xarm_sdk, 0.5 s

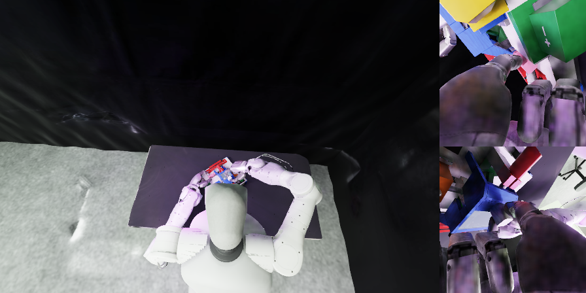R 435 -15 129, -33 38 -86, -76 -65 1, 18, tips -37 -82 197, -34 -106 195, -18 -75 99, 1 -78 91, 19 -87 80. L 470 115 59, 44 -77 -47, 72 61 -32, 15, tips -40 84 194, -40 108 195, -17 75 101, 3 76 93, 21 82 84. Camera -86 36 1324, 53 2 -85, 8 -100 2
right.set_servo_cartesian([435.1, -14.9, 129.1, 179.2, 30.2, -50.1])
right.set_gripper_position(165)
right.move_thumb(-36.9, -81.5, 196.7)
right.move_index(-33.9, -105.8, 195.2)
right.move_middle(-17.6, -74.7, 98.9)
right.move_ring(1.1, -78.3, 90.5)
right.move_little(19.3, -86.8, 80.1)
left.set_servo_cartesian([470.2, 114.6, 58.9, -145.3, 55.5, 159.8])
left.set_gripper_position(132)
left.move_thumb(-40.1, 84.3, 193.6)
left.move_index(-39.6, 107.6, 194.7)
left.move_middle(-16.6, 74.8, 100.8)
left.move_ring(2.8, 75.5, 92.7)
left.move_little(20.6, 82.5, 84.1)

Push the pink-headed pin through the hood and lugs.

right.set_servo_cartesian([435.1, -14.9, 129.2, 179.3, 30.2, -50.1])
right.set_gripper_position(93)
left.set_servo_cartesian([473.0, 111.7, 59.0, -145.4, 55.5, 159.7])
left.set_gripper_position(71)
left.move_thumb(-40.2, 84.1, 193.7)
